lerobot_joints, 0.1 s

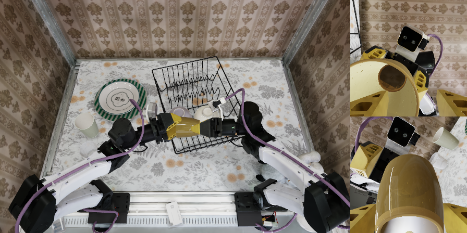R joints 26 63 32 21 -62 53, 199 -40 265, 3 100 -9, 47 -9 -88, 62. L joints -41 58 27 34 30 -95, 202 16 295, 32 -95 5, 5 7 100, 43. Camera -164 24 992, 49 0 -87, 0 -100 0
{"right_j1.pos": 26.2, "right_j2.pos": 63.3, "right_j3.pos": 32.4, "right_j4.pos": 21.2, "right_j5.pos": -61.9, "right_j6.pos": 52.6, "right_grip.pos": 67, "left_j1.pos": -41.5, "left_j2.pos": 58.3, "left_j3.pos": 27.4, "left_j4.pos": 34.5, "left_j5.pos": 29.9, "left_j6.pos": -94.6, "left_grip.pos": 46}

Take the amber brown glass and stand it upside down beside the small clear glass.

{"right_j1.pos": 26.2, "right_j2.pos": 63.3, "right_j3.pos": 32.4, "right_j4.pos": 21.2, "right_j5.pos": -61.9, "right_j6.pos": 52.6, "right_grip.pos": 23, "left_j1.pos": -42.4, "left_j2.pos": 60.2, "left_j3.pos": 28.2, "left_j4.pos": 36.5, "left_j5.pos": 27.9, "left_j6.pos": -94.2, "left_grip.pos": 47}
